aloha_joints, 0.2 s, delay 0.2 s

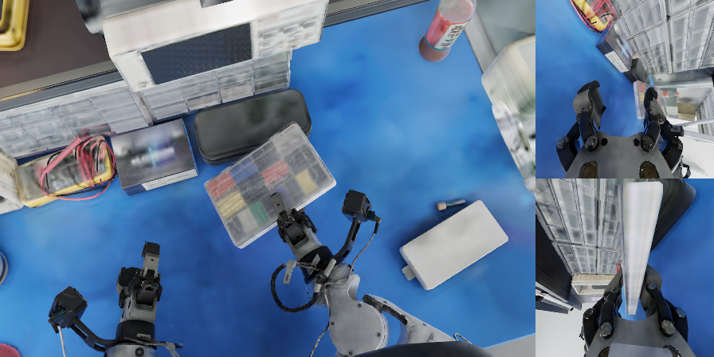R joints -92 -62 48 -115 2 17 -29, 409 -65 135, 95 24 -18, -10 -33 -94, 20. L joints 121 -106 -89 -129 44 6 -28, 367 168 137, 91 -20 -37, 23 -50 83, 71. Camera 204 7 973, 28 -7 -96, -26 -97 0
[2.118, -1.854, -1.551, -2.243, 0.769, 0.100, -0.496, 0.59, -1.612, -1.090, 0.841, -2.015, 0.035, 0.296, -0.514, 0.16]

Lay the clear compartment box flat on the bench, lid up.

[2.141, -1.829, -1.483, -2.211, 0.598, 0.253, -0.503, 0.47, -1.681, -1.263, 0.869, -1.933, 0.117, 0.264, -0.642, 0.00]
